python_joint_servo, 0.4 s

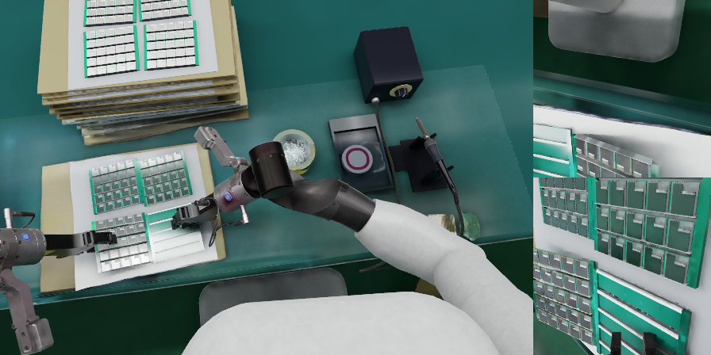R joints 29 11 -56 -87 124 44 -49, 304 170 30, -10 73 -68, 9 -67 -73, 17. L joints 63 81 -39 -112 53 -54 -23, 278 324 58, 11 -39 -91, -11 91 -40, 47. Camera 119 23 815, 31 -4 -95, -14 -99 0
right.servo_j([0.504, 0.189, -0.977, -1.523, 2.156, 0.761, -0.858])
right.gripper.move(0.017)
left.servo_j([1.108, 1.417, -0.689, -1.959, 0.917, -0.947, -0.395])
left.gripper.move(0.047)

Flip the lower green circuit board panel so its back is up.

right.servo_j([0.502, 0.188, -0.987, -1.513, 2.154, 0.760, -0.869])
right.gripper.move(0.018)
left.servo_j([1.065, 1.185, -0.727, -1.960, 1.114, -1.018, -0.093])
left.gripper.move(0.046)
